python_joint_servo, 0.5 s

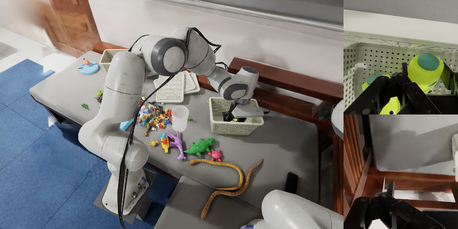R joints -5 -62 -6 -161 -4 126 -9, 347 -361 374, 46 -1 -89, -1 100 -1, 88. L joints -5 35 -35 -110 17 135 -75, 464 -73 48, -15 -5 -99, -45 89 3, 49. Camera -200 5 859, 58 25 -77, 39 -92 0
right.servo_j([-0.085, -1.088, -0.111, -2.811, -0.063, 2.206, -0.158])
right.gripper.move(0.088)
left.servo_j([-0.079, 0.619, -0.603, -1.926, 0.297, 2.350, -1.314])
left.gripper.move(0.049)

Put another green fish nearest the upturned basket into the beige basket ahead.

left.servo_j([-0.120, 0.655, -0.570, -1.888, 0.333, 2.383, -1.354])
left.gripper.move(0.064)
